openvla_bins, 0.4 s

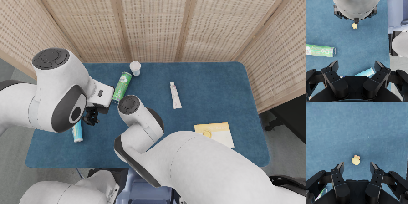R -75 125 755, 0 36 93, -15 92 -35, 61. L -216 35 594, -3 39 92, -18 90 -38, 85. Camera 877, 0 -35 -94

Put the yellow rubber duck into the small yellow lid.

113 132 142 128 128 128 183 128 128 128 128 128 128 255
